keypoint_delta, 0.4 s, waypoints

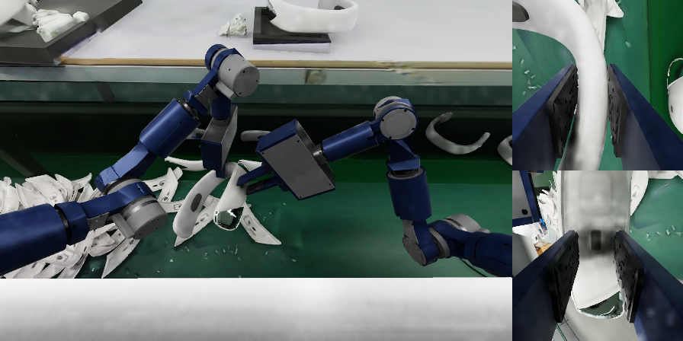R -20 411 287, -78 63 6, 60 77 -22, 24. L -96 491 390, -10 99 -4, 17 6 98, 19. Base. Head 0 52. Camera 676, 0 78 62, 100 0 0

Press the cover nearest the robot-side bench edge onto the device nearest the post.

R492504496503503498497496500 L502497498500499484506501522 E500500
